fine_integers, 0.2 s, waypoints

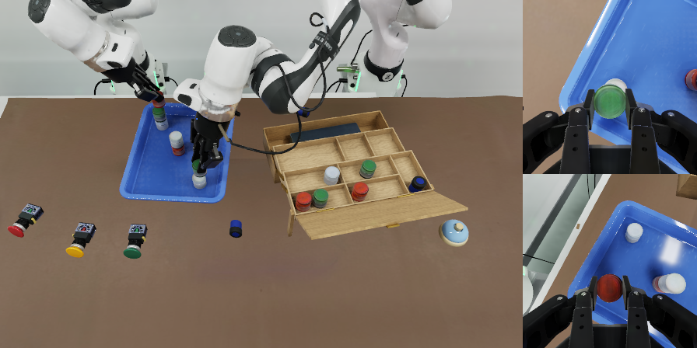R 256 -272 128, -21 47 -86, 92 40 0, 33. L 462 -151 95, 15 -30 -94, -91 -41 -1, 33. Camera 1050 -25 873, -58 2 -81, 2 100 1
25565,-27240,12761,-14586,-22302,-3990,3269,46246,-15050,9475,24582,-16013,4337,3304

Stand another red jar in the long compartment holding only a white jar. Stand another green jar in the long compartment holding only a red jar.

30145,-22019,17391,-15249,-22080,-4109,1987,47168,-9104,14453,24537,-15882,4296,2005
